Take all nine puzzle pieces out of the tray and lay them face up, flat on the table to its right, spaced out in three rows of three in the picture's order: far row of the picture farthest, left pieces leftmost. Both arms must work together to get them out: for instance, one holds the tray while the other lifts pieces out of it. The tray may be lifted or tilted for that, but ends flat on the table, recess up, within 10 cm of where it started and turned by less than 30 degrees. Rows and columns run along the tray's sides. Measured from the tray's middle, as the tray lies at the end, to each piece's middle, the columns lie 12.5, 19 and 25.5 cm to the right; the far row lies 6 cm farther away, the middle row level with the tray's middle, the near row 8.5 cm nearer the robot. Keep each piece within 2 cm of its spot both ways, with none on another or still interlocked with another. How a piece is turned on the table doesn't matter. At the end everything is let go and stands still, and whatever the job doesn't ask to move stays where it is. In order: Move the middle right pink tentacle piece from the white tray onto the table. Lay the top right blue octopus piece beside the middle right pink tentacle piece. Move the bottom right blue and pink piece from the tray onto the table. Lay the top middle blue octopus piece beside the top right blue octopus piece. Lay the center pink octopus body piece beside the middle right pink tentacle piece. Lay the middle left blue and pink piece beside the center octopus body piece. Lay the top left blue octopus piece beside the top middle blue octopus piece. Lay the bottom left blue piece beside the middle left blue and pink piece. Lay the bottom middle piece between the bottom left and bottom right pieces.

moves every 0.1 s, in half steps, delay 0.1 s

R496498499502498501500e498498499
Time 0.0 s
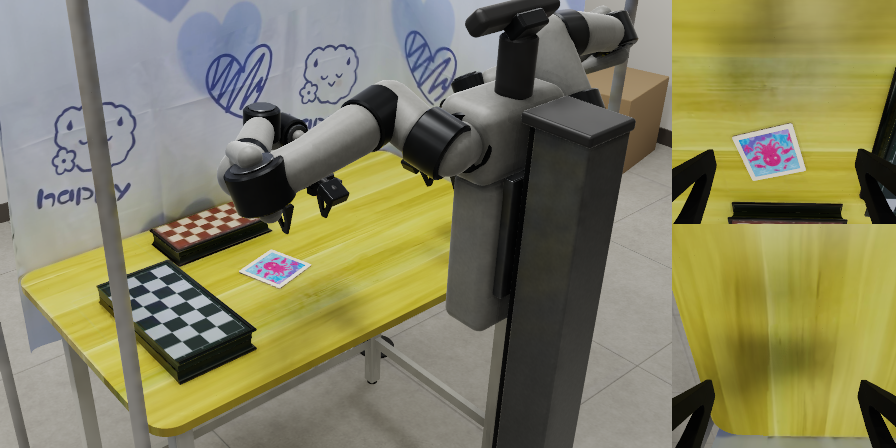C529 R559709658504600499438503579089e632620651 L486697600502600500423501436089e474634517

R486490491502490504500e496488499
R469478485504480508500e491476498
R452468476503468513500e487464494
R444460470506460515500e484454492
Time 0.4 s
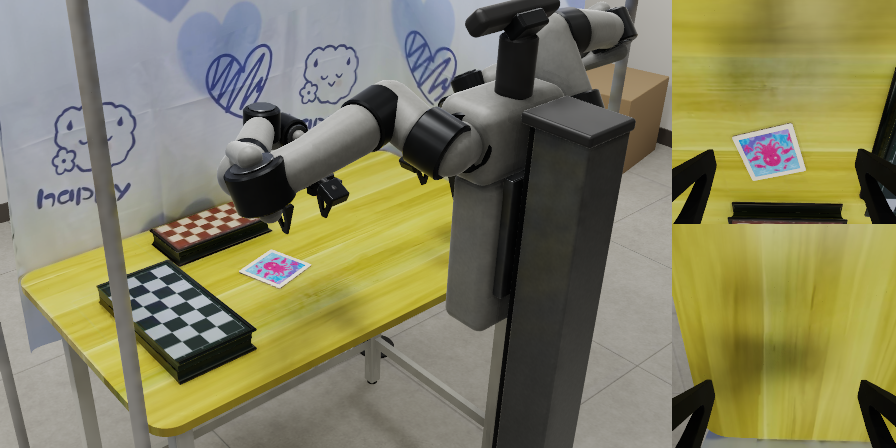C529 R554707656500600501431499572089e631617650 L486697600502600500423501436089e474634517

R447454464509456515500e481444485
R450452457509454515500e480438481
R458454453510452513500e480434474
R471460453511452512500e483432468
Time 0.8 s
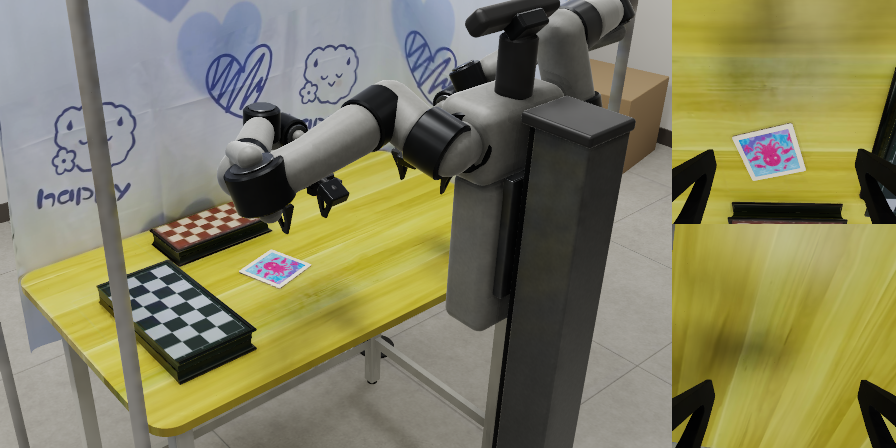C529 R544699647489599503413489548089e627607648 L486697600502600500423501436089e474634517

R484466453509454508500e485432462
R496472461509458505500e489434457
R507476469509464502500e491440454
R516484477508470499500e496448455
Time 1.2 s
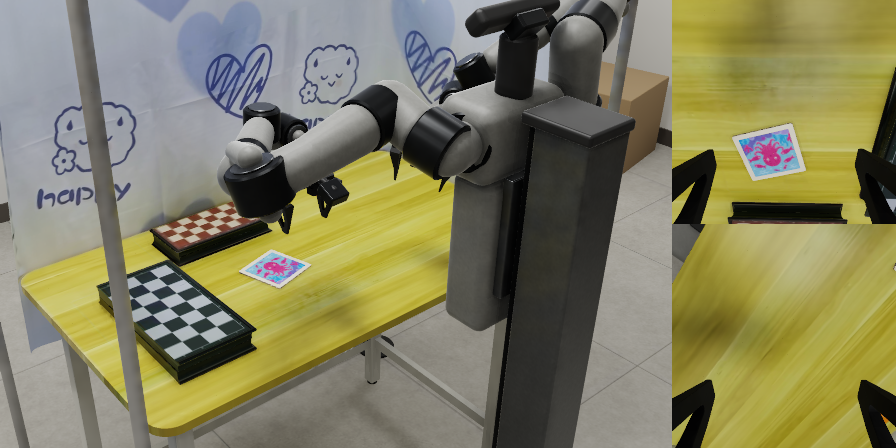C529 R542694636483598503403483518089e624595641 L486697600502600500423501436089e474634517

R517486486508478499500e497458459
R516490490506484499500e498468467
R511494496503490500500e502482478
R506498502e500492490
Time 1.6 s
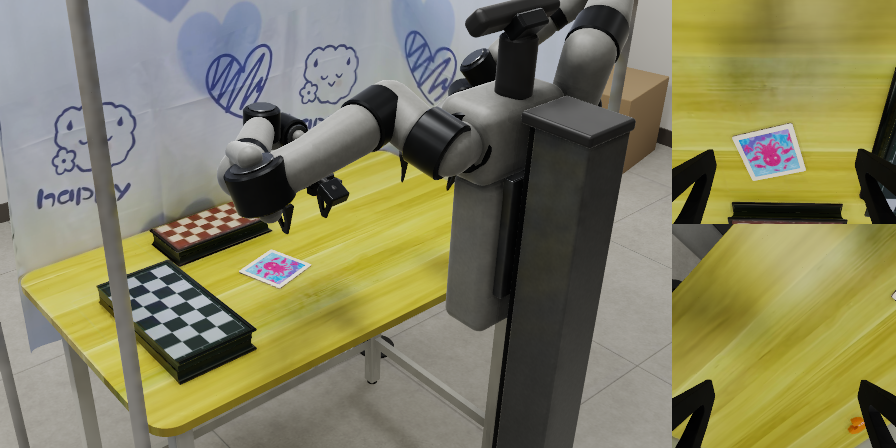C529 R545692632483598504402482502089e624587634 L486697600502600500423501436089e474634517

R505502504
R506502502
R504502501
R504502501
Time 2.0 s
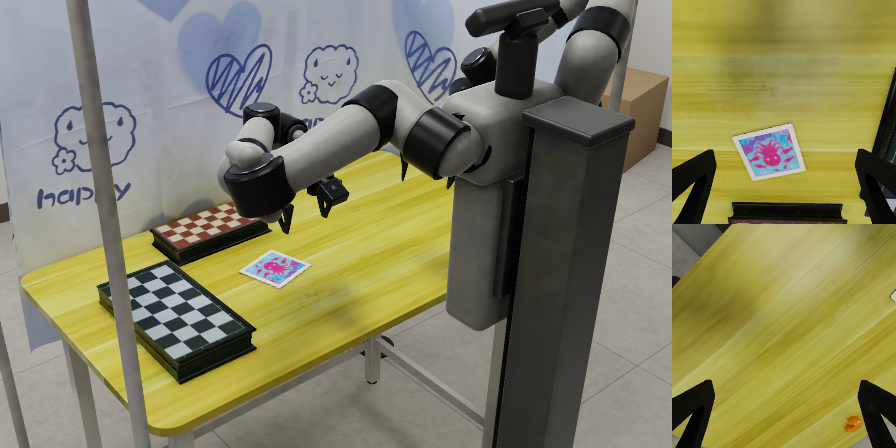C529 R545691633482598504402482501089e624586633 L486697600502600500423501436089e474634517

R504502501
hold
hold
hold
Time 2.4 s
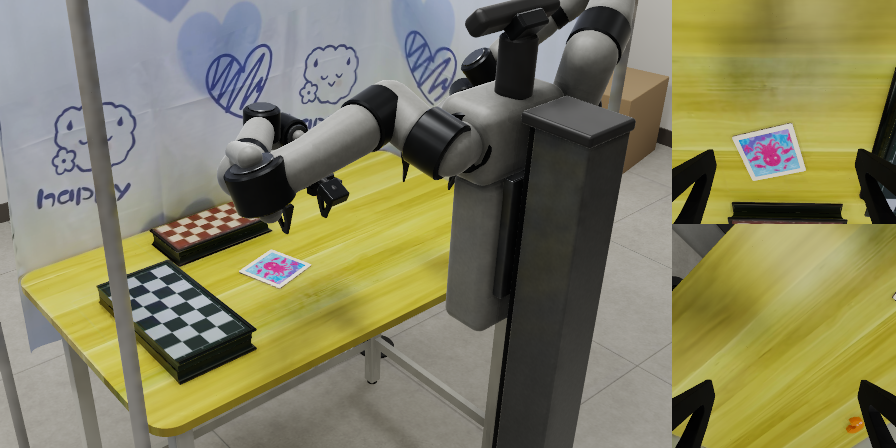C529 R545692633483598504402483501089e623586633 L486697600502600500423501436089e474634517

hold
R483512504500496497460 L492514509505498497460
R465524508500492497460 L485528519511498493460
R431550511499476494460 L475552531523494485460
R409568513501464493460 L467566537532490480460e506548492
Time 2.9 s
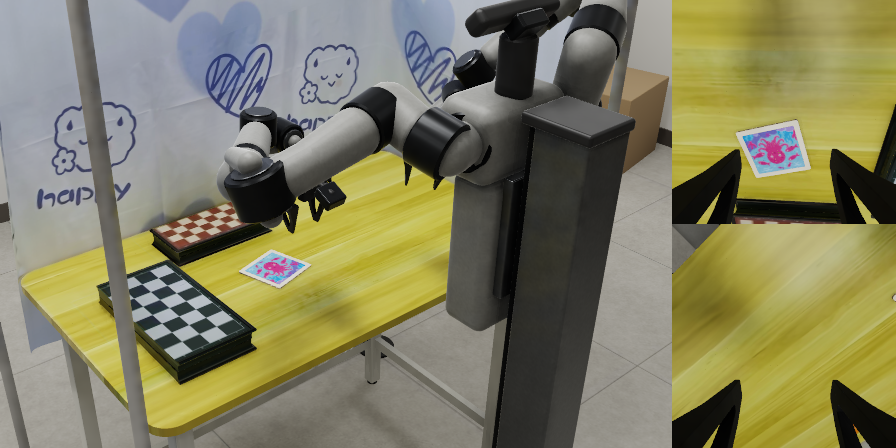C529 R541695635484599504401484497047e616588637 L484700603505600506424508436048e474637517

R392580515502452488460 L468570536536490475460e512556489
R393582508500446487476 L473566532536490475474
R394584509500442484500 L475560534536490475494
R394584509500442484500 L479564532536490472500
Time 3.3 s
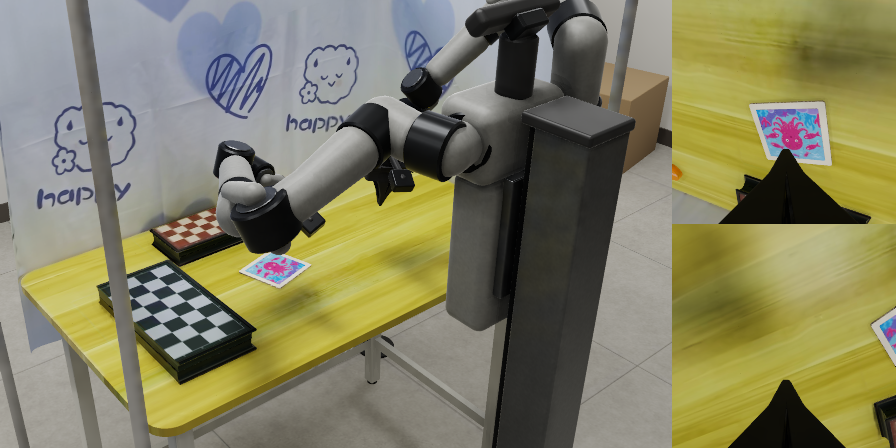C529 R517711641491600501408492462000e588602648 L476713612520592535433538437000e478652516

R393582508500446487500 L478566533537490474500
R392582505499450489500 L475566539540488473500
R397580503499464492500 L477574538533490475500
R401580501499474494500 L478580539529492477500
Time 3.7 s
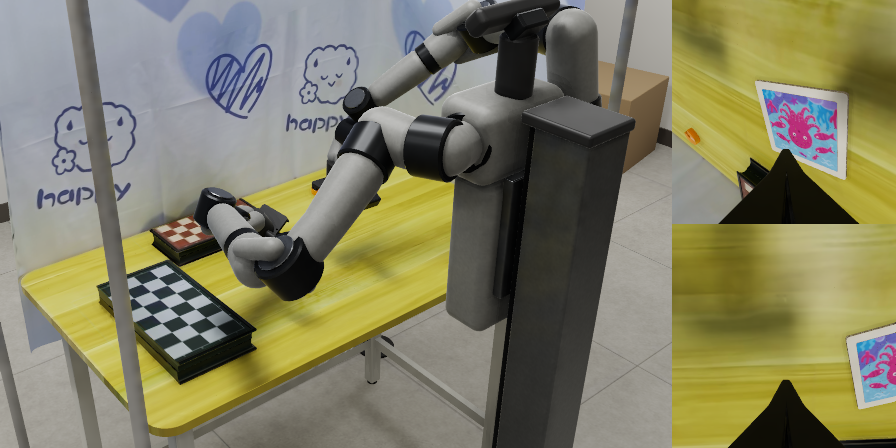C529 R499723646498600501423499436000e568618648 L470725618529578555444561444000e484669518

R427560492498484496500 L489560530519496487500
R450542485497494497500 L500538518509498495500
R474520481 L504508511
R488508490 L498502506
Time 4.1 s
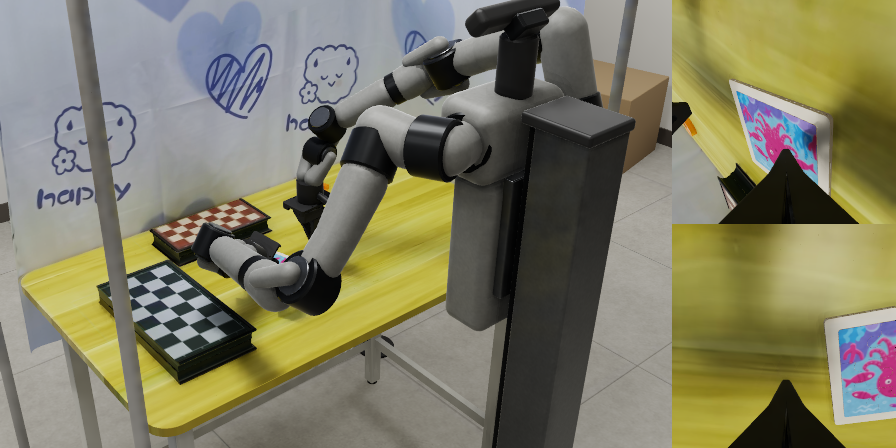C529 R485734647501600501428501430000e554632640 L469737622533569564450570449000e490681526

R498504493
R499502494
R498502496
hold
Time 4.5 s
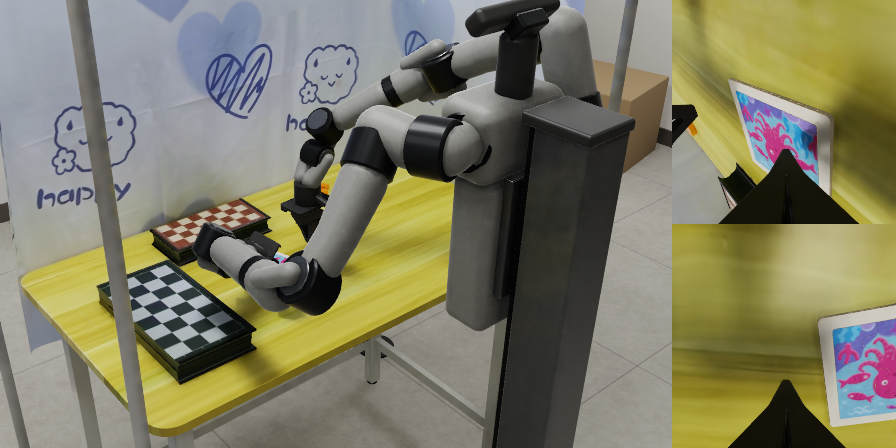C529 R485734647501600501429501430000e553633640 L469737622533569564450570449000e490681526

hold
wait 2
L493514499497502500500
L486528499
L488526498
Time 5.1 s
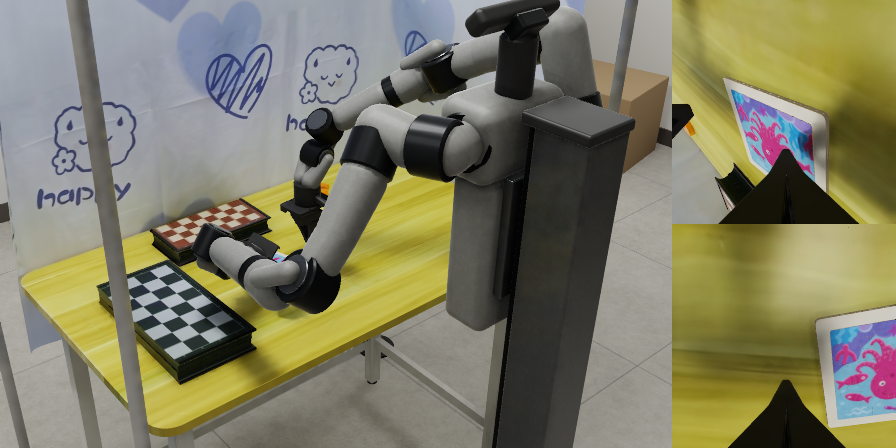C529 R485734646501600500429501430000e553633640 L467739622533570563450570449000e490681527

L500514497
L504512495
L506518489
L505512491
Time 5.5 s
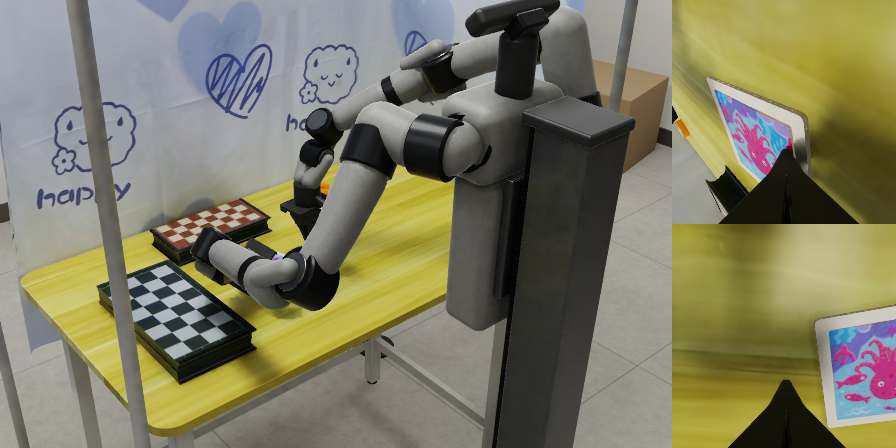C529 R485734646501600500429500430000e553633639 L466741622533569564449570450000e489681529

L505512491
L516512493
L527512496
L541514497
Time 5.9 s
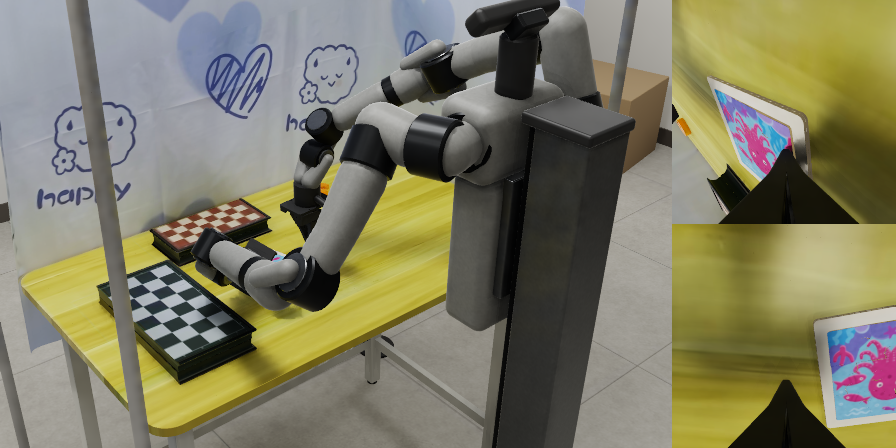C529 R485734646501600500429500430000e553633639 L467741623533569565449570450000e490682528

L549516497
L552516496
L549516497
L549516497
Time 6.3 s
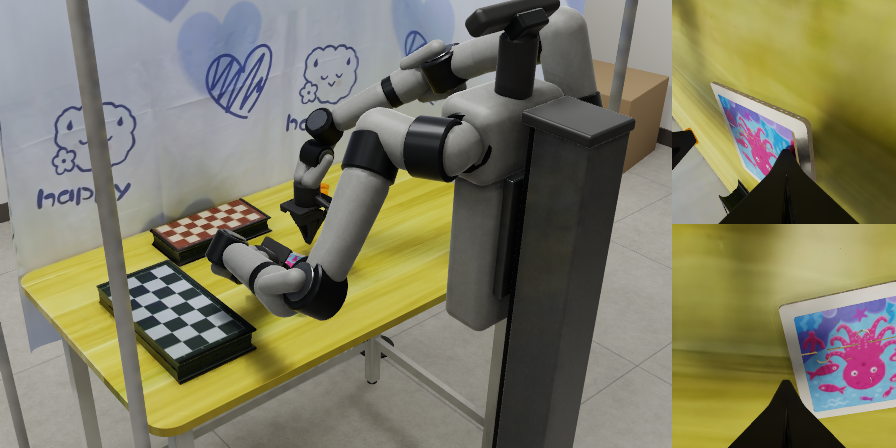C529 R485734646501600500429500430000e553633639 L475741624533569565450571451000e493684526

L551514498
L548514498
L547516497
L530508499
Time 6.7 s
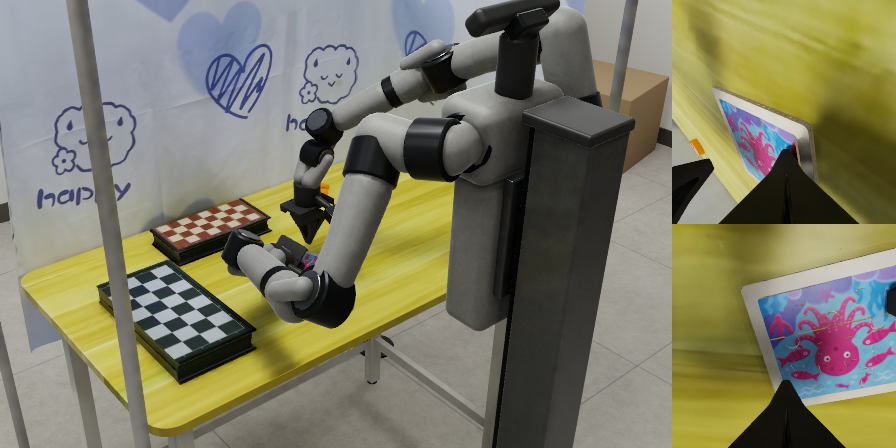C529 R485734646501600500429500430000e553633639 L482741626532569565449570450000e496686524

L514502499
L506494499
L503488503
L494474492
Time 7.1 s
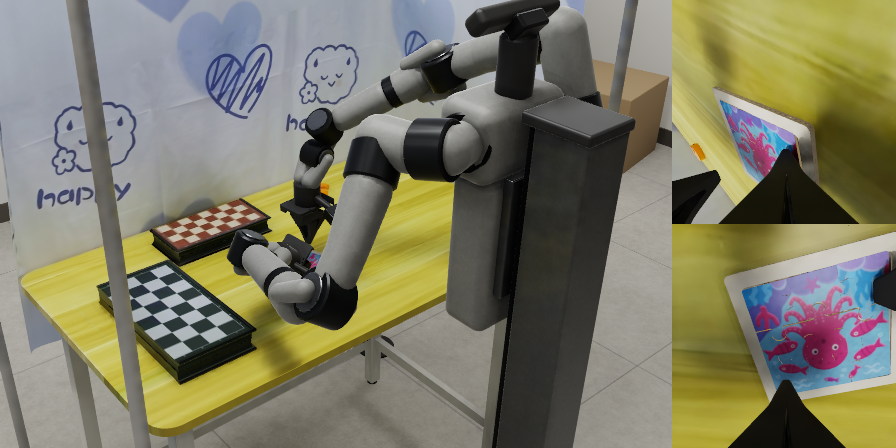C529 R485734646501600500429500430000e553633639 L485741627533570564450570449000e496686523

L487460479
R504508501 L461468453
R510514503 L446492427
R510522503 L462512435
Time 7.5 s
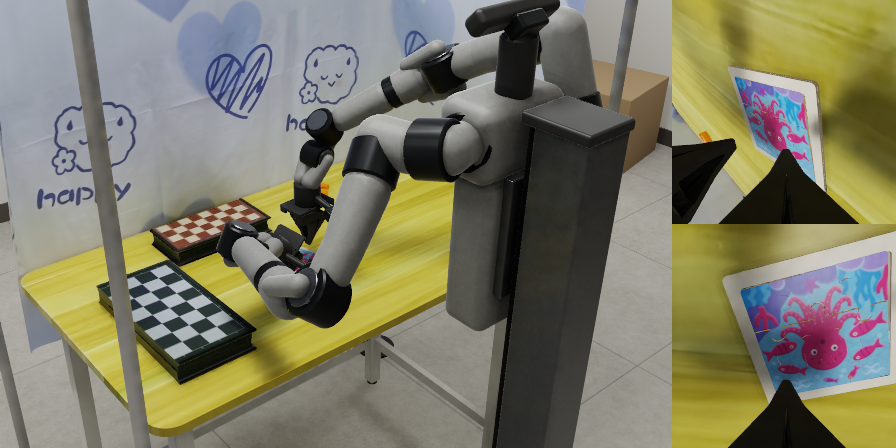C529 R485734646500600500429500429000e553634639 L479734622533569565450571450000e494682520

R506524502500498500500 L477528453
R505516504 L497518479
R501506498 L500508490
L504502495
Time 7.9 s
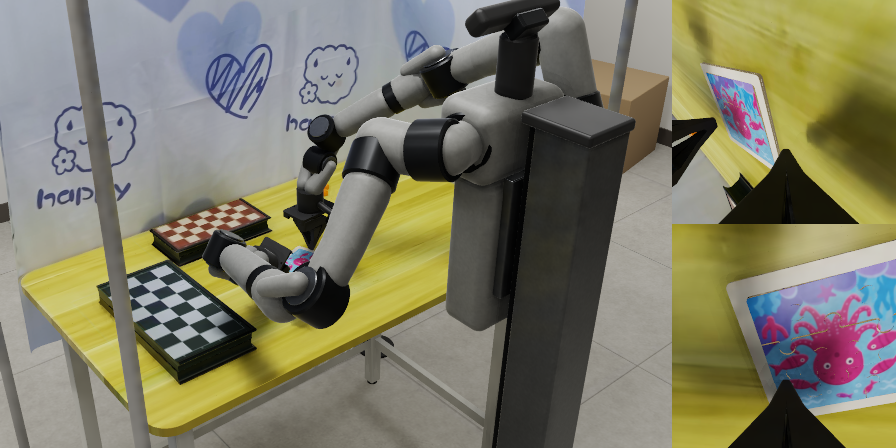C529 R486738647500600500429500429000e553636639 L474737615533570564450570449000e493680517

L504502495
L502500494
L502500494
L503500497
hold
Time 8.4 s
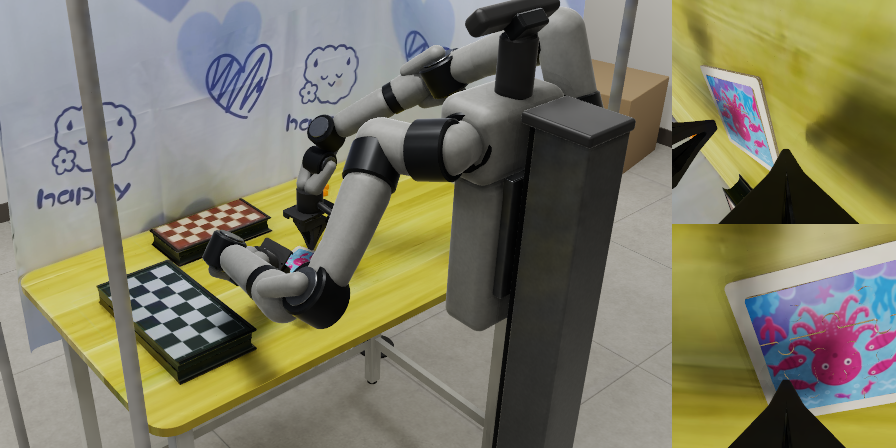C529 R486738647500600500429500429000e553636640 L475737615533570563450570449000e493680517

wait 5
R523500506
R546500510
R567500519
R573500531
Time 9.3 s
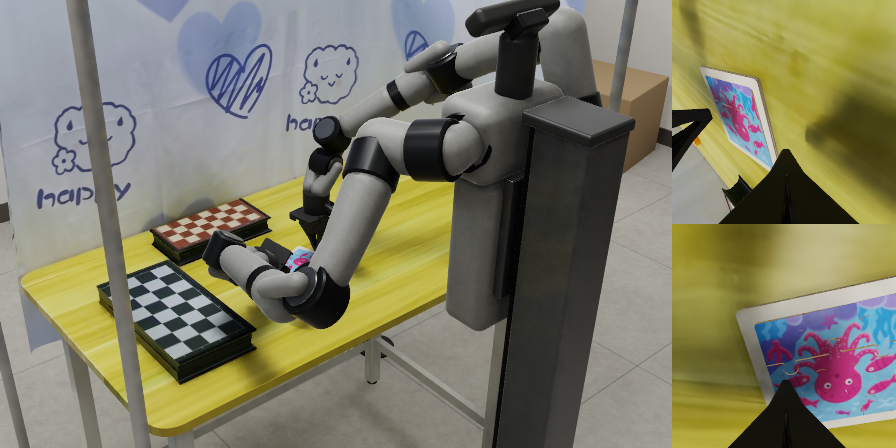C529 R493738646500600499431500428000e557633643 L475737615533570563450570449000e493680517

R548508524
R523516513
R507514504
R506510502
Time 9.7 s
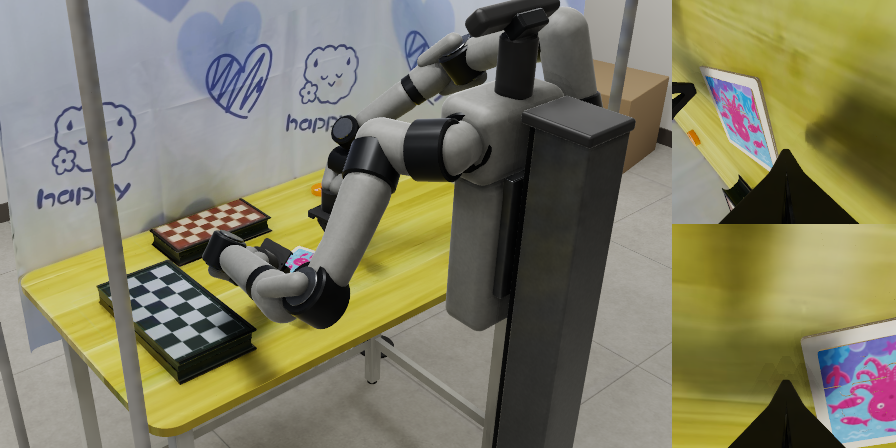C529 R499739649500600499430500429000e563631647 L475737615533570563450570449000e493680517

R503504503
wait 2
R500502503
hold
R501506498
R501508496
R501508493
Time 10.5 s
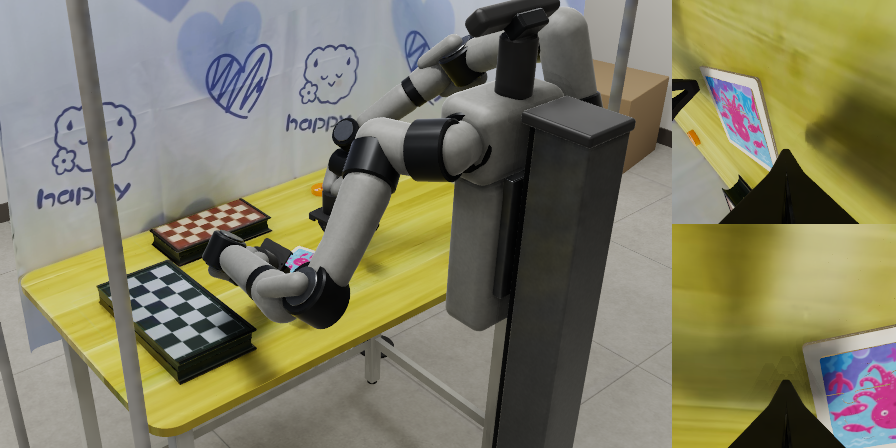C529 R500741648500600500430500429000e563632647 L475737615533570563450570449000e493680517

R502506491
R501504493
R500502487
R500502487
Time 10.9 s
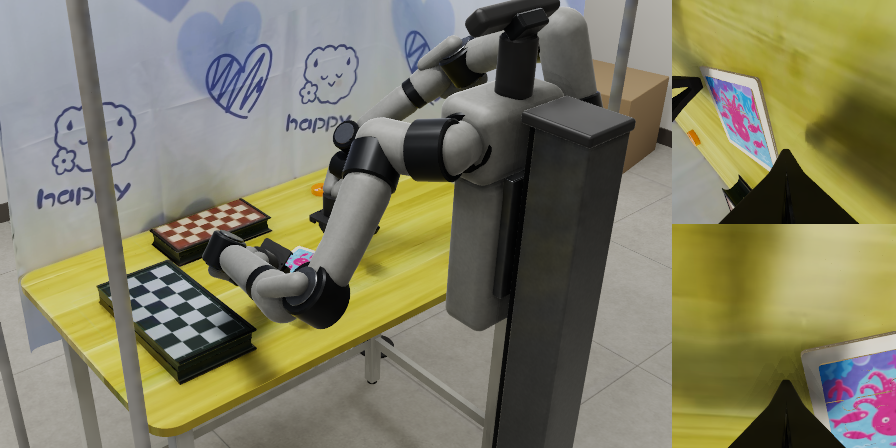C529 R500742648500600500429500429000e563632647 L475737615533570563450570449000e493680517

R501502486
R502500488
R501500486
R501500486
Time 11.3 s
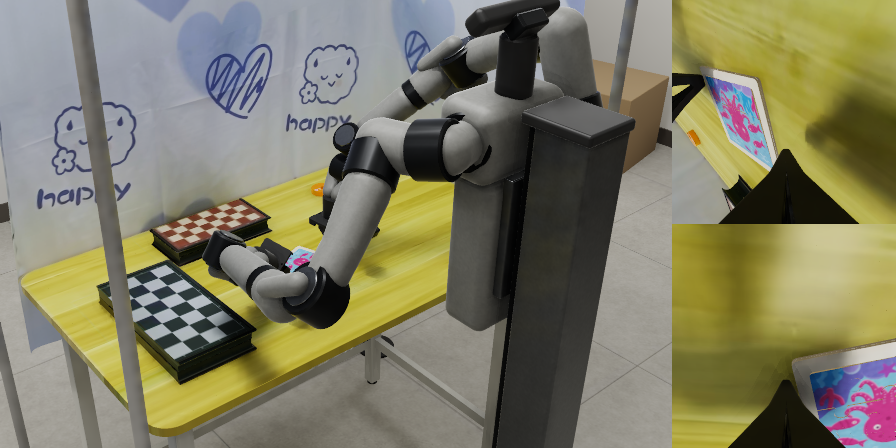C529 R500742646500600500430500429000e563632647 L475737615533570563450570449000e493680517

R502500488
R502498488
R500498490
R499496489
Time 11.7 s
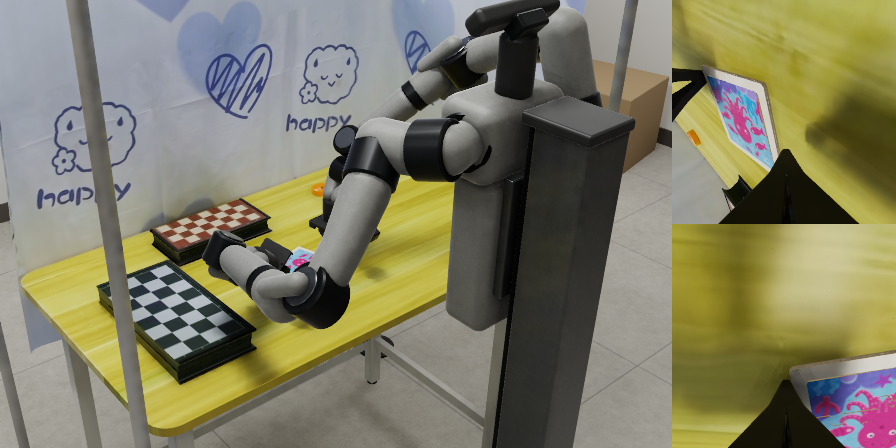C529 R500742643500600499430499429000e563632647 L475737615533570563450570449000e493680517

R500498490
R499498489
R500498490
R499496489
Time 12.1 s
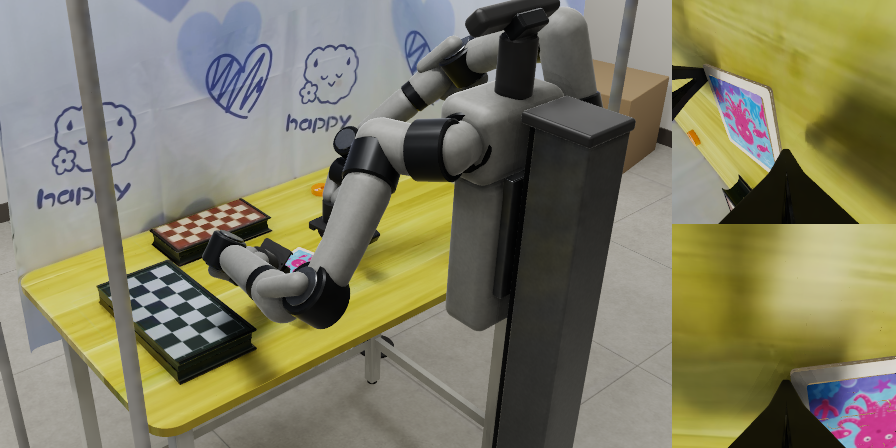C529 R500742642500600500430500429000e563632647 L475737615533570563450570449000e493680517

R500496487
R499498489
R499498489
R499498489
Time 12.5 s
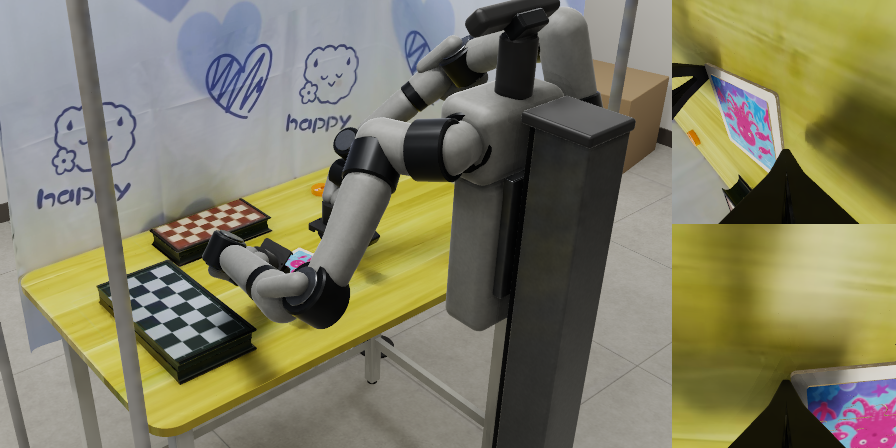C529 R500742640500600500430500429000e563632647 L475737615533570563450570449000e493680517

R499498486
R497498487
R496496486
R497496485
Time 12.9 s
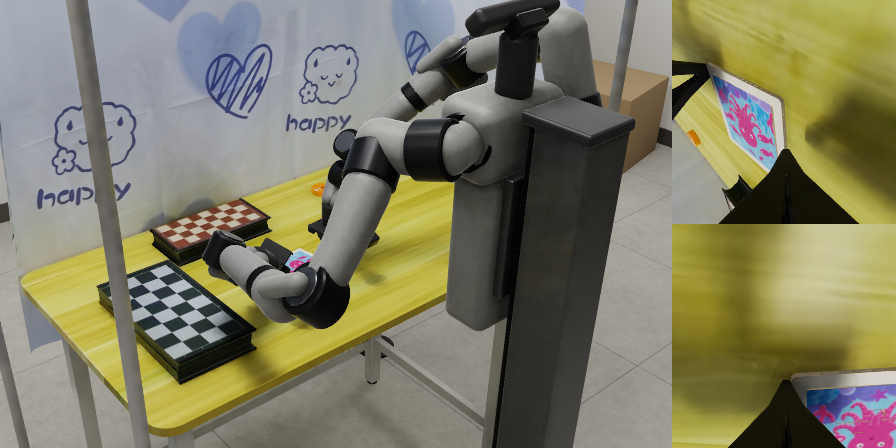C529 R499742638500600500429500429000e563632646 L475737615533570563450570449000e493680517

R497498485
R497498487
R497498487
R497498485
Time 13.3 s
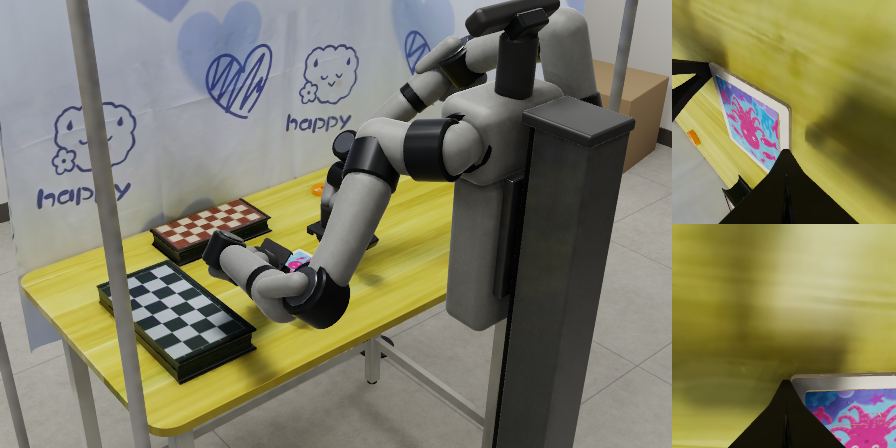C529 R499742636500600500429500429000e562632646 L475737615533570563450570449000e493680517

R496498486
R496498486
R497498485
R498498483
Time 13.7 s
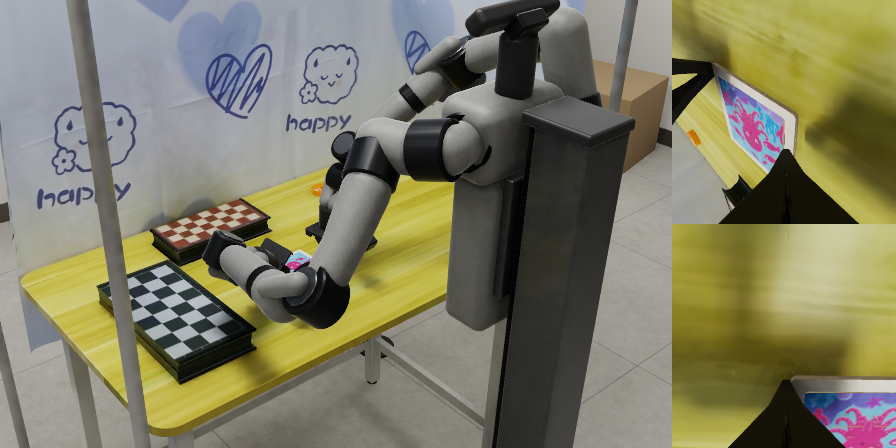C529 R498742635500600500429500429000e562632646 L475737615533570563450570449000e493680517

R497498485
R499498486
R496498486
R496498483
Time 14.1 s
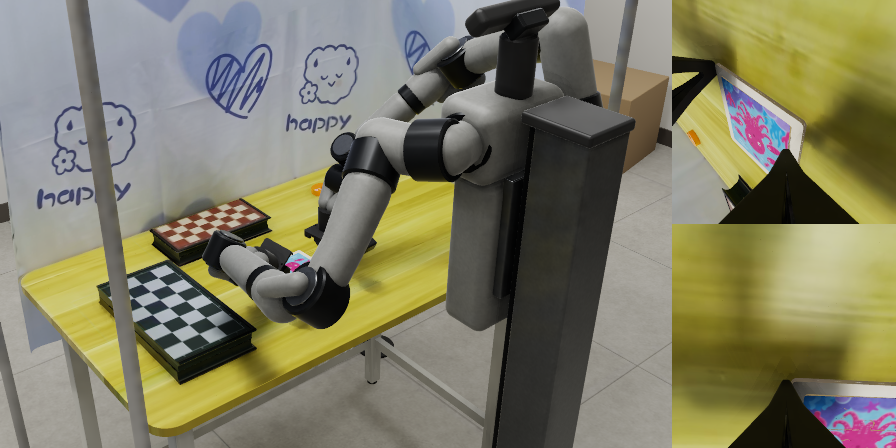C529 R498742633500600500430500429000e561632646 L475737615533570563450570449000e493680517

R496500486
R497500485
R497500482
R495500481
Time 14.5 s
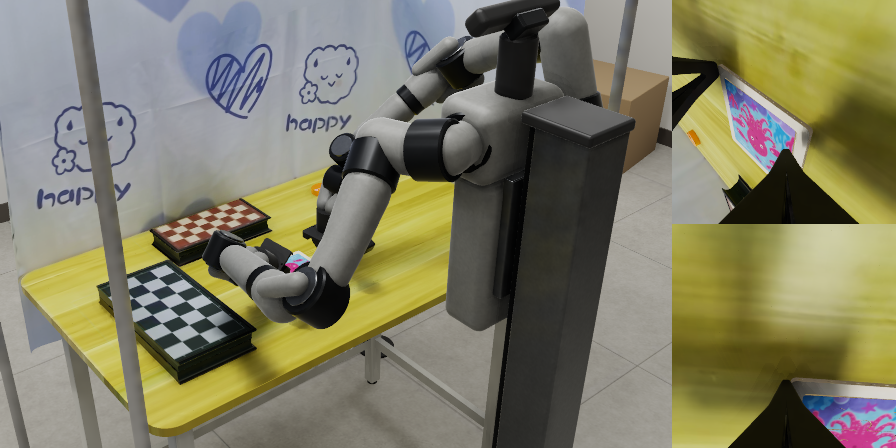C529 R497742632500600501429500429000e561632645 L475737615533570563450570449000e493680517

R497500482
R500500484
R500502487
R502502488
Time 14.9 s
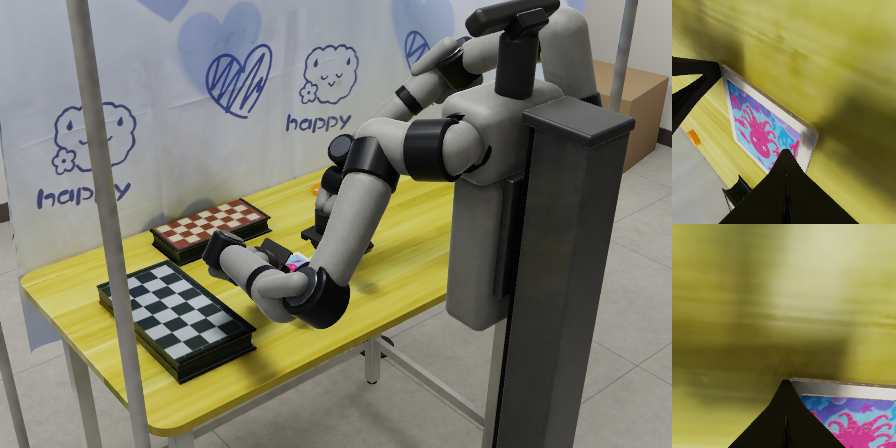C529 R496742630500600501430500429000e560632645 L475737615533570563450570449000e493680517

R502500491
R502500491
R502500491
R501502493
R501502496
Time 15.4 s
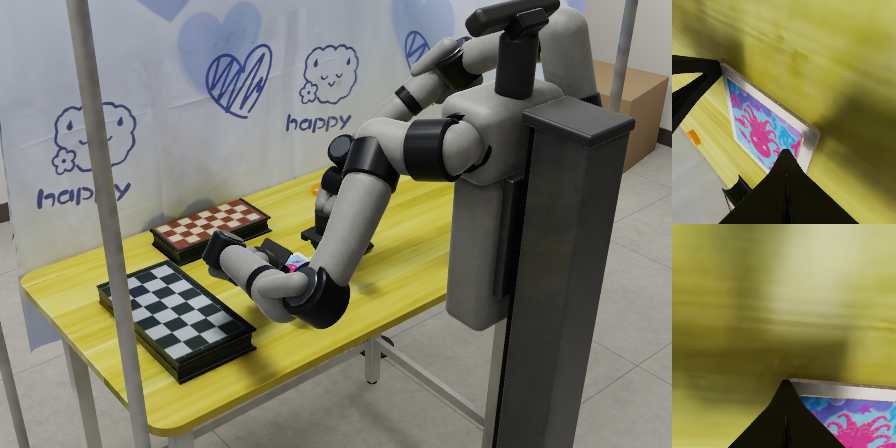C529 R496742630500600500430500429000e560632645 L475737615533570563450570449000e493680517

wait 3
R503496503
R506492505
R506484505
R504476514
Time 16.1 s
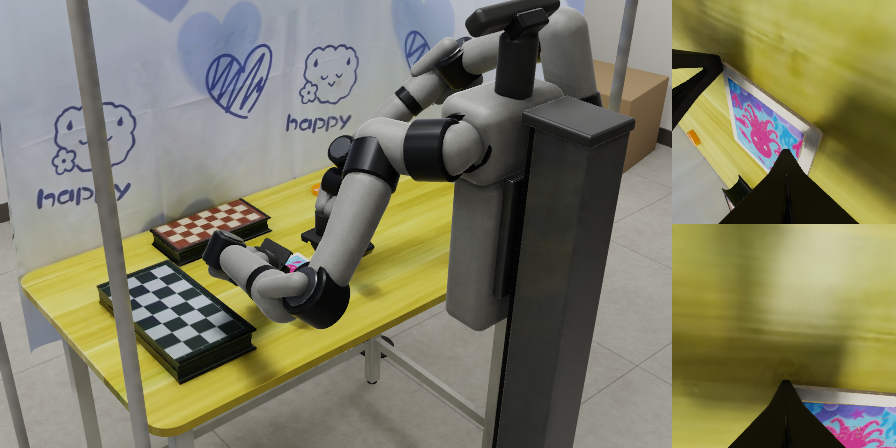C529 R497741627500600498430499428000e561632645 L475737615533570563450570449000e493680517

R494464523506504505500
R484458523509506508500
R462468528514510514500
R444482534516512518500
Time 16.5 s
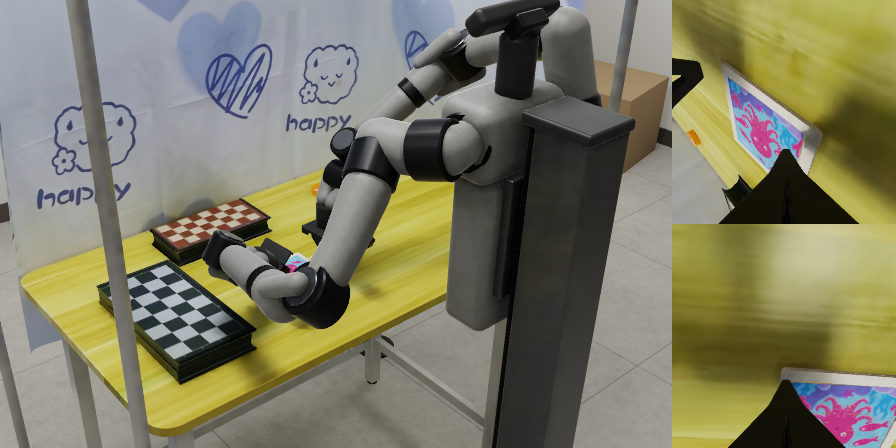C529 R495736628497600501428499430000e561629645 L475737615533570563450570449000e493680517

R435490532515510520500
R430492525513508521500
R441492524510508516500
R455494520507506511500
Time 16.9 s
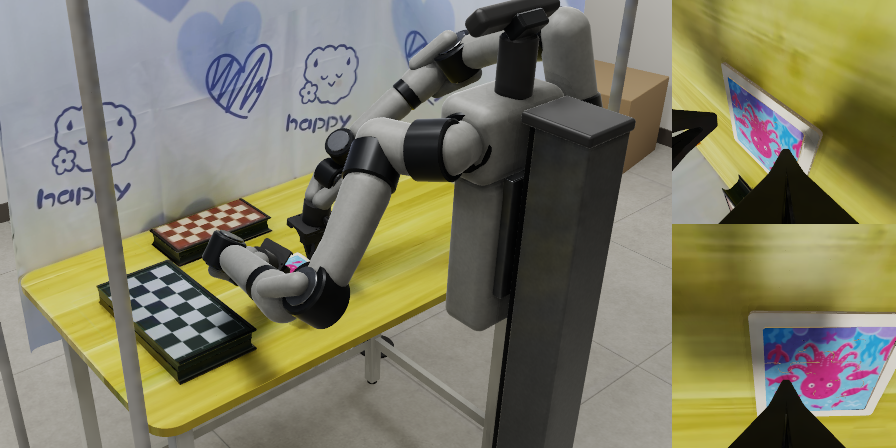C529 R485735632487599510424496435000e559629644 L475737615533570563450570449000e493680517

R472492516505504507500
R485494511
R493494512
R493494512
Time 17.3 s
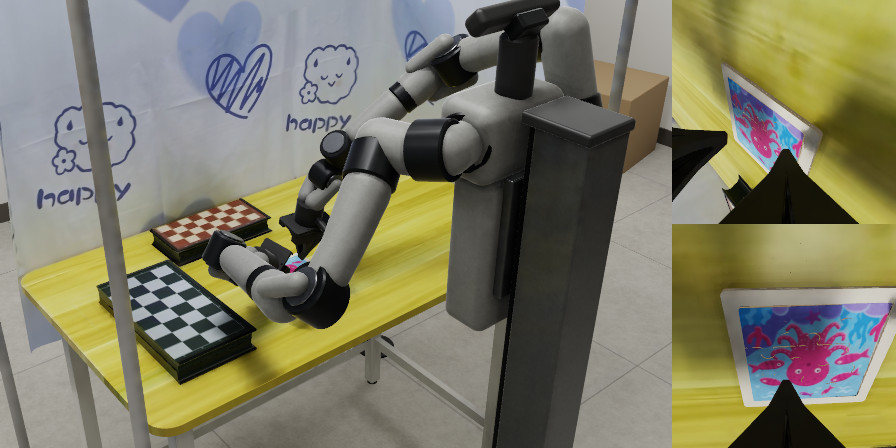C529 R481735633484598511423495437000e558630643 L475737615533570563450570449000e493680517

R493492512
R493492512
R493494512
R494494511
R498496506
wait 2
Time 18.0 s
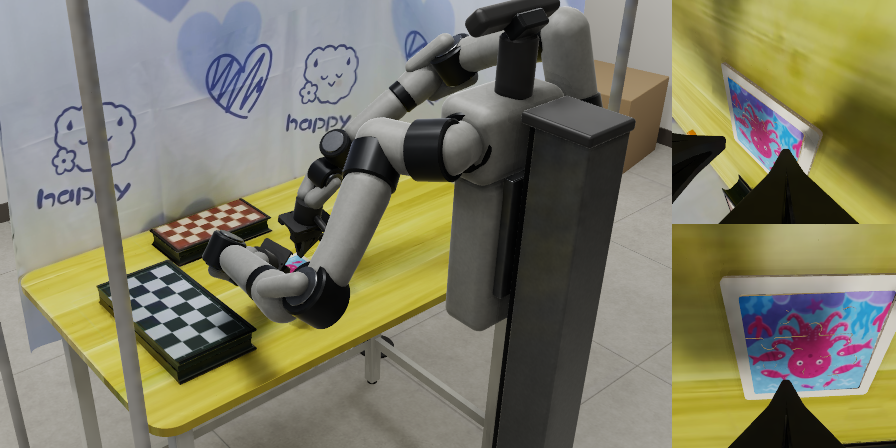C529 R481735634483598512423495437000e558630643 L475737615533570563450570449000e493680517

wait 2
R500500500500498500540 L498516499500490500500
R500500500500498500540 L496530499500482500500
R501500498500500500540 L499534494500486500500
R500500500500500500525 L508520496
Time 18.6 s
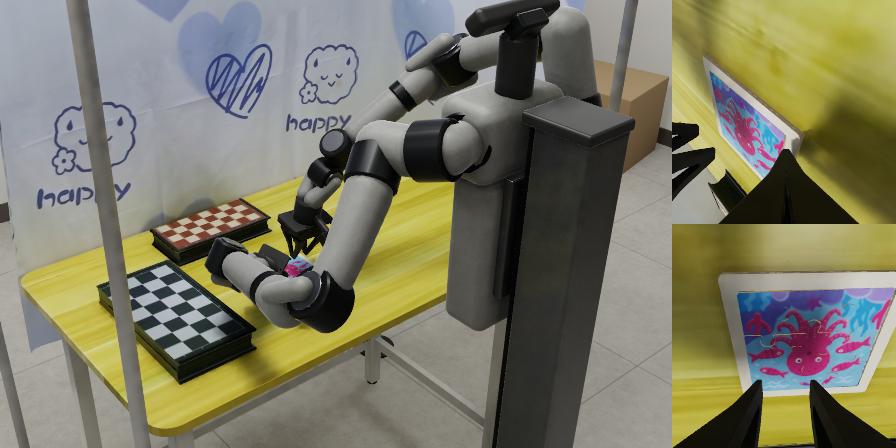C529 R480735634483598513423494437035e558630643 L473741614529570565453570446000e495682516

R496508499500500500512 L505516494
R491516498498500499505 L506522489
R493522496 L509524486
R498522490 L511526486
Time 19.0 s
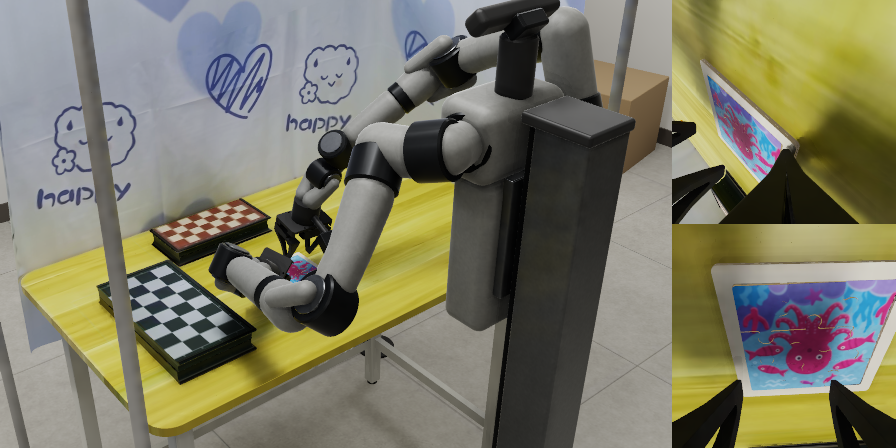C529 R479736636483598513422495437054e557631642 L474741614528569567453571447000e497683515

R500516490 L514534480
R502508494 L517544476
R501504496 L517542476493500496500
R503504497 L517542476490500497500
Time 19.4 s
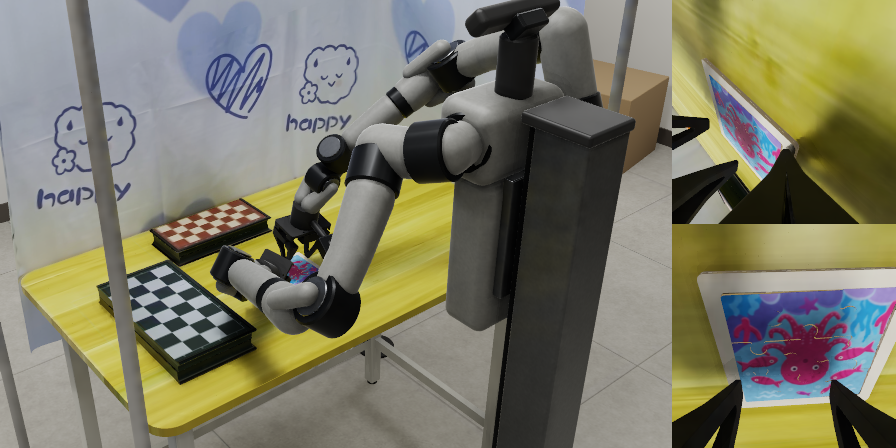C529 R479738635483598513422494437054e556633642 L474741614528567569453572450000e497683514

R503504497 L516542477490498497500
R503504497 L516542477490498497500
L515542476490500497500
L515542476488500498500
L515540476488500498500
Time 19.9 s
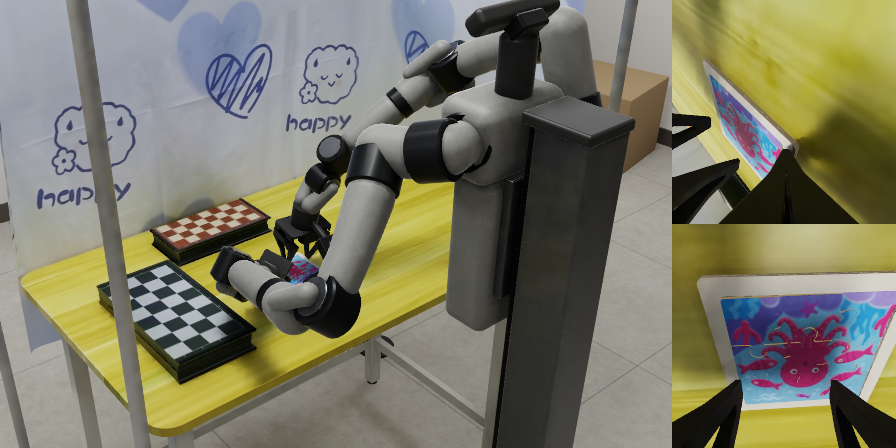C529 R479738635483598512422494437054e556633642 L474741614528566570453573450000e497683514

L515542476488498498500
L516542477488498498500
R501506496 L516540477488500498500
R502514491 L516542474488500498500
R502516494 L515540476488498498500
R503516497 L516540477488498498500
